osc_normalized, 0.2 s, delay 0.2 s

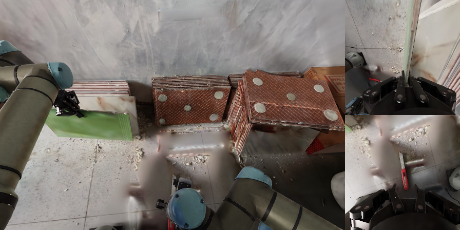R 113 15 174, -3 4 -100, -34 -94 -3, 56. L 504 398 257, -16 -36 -92, 99 -4 -16, 10. Camera 128 49 869, 49 -7 -87, -8 -100 4

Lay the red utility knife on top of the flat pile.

[-0.017, -0.002, -0.129, -0.011, -0.019, 0.089, -0.30, -0.014, -0.004, -0.081, -0.031, 0.015, -0.001, 1.00]
